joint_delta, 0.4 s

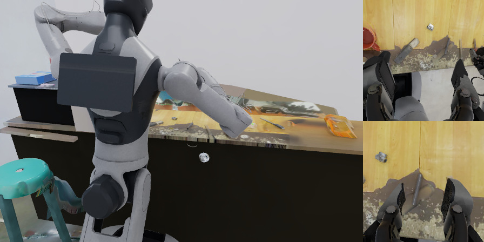R joints -62 -39 71 -131 -46 42 77, 448 -227 171, 70 12 -70, 7 -99 -11, 53. L joints 109 49 -141 -106 -81 47 -32, 453 119 384, 47 -28 -84, 11 -92 37, 76. Camera -807 -442 554, 90 23 -37, 24 -97 -1

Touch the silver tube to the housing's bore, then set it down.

R513497470516509530506498 L547588528550361478587491
